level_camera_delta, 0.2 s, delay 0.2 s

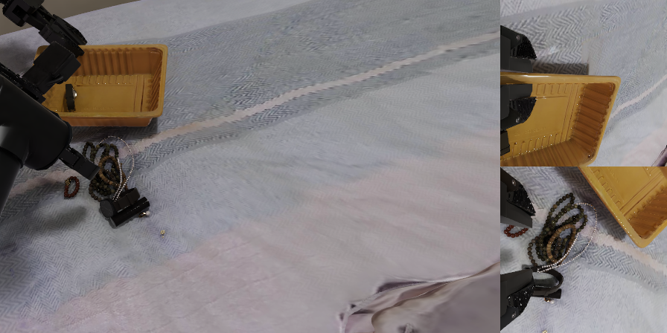R -297 704 638, 26 90 34, 77 2 -64, 52. L -373 708 978, 71 69 -14, 5 -26 -96, 14. Camera 818, 0 75 67, 100 0 0

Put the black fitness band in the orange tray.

R507512471497515503501 L500500500500500500489
